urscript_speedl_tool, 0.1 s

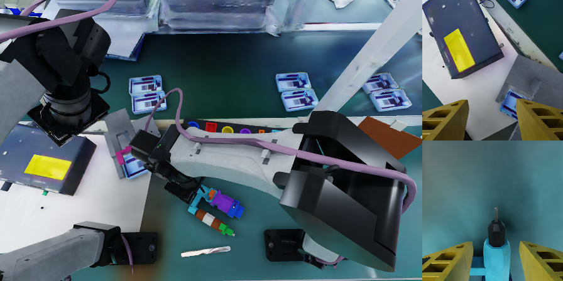R -49 563 126, 4 100 -1, 50 -1 87, 45. L -273 379 204, -47 88 13, 58 20 79, 46. Camera 590, 0 91 41, 100 0 0

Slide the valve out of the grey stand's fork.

speedl(in_tool([0.002, -0.003, -0.001, 0.00, 0.00, 0.00]), a=5) # right
rq_move(130) # right
speedl(in_tool([0.000, 0.000, 0.000, 0.00, 0.00, 0.00]), a=5) # left
rq_move(130) # left
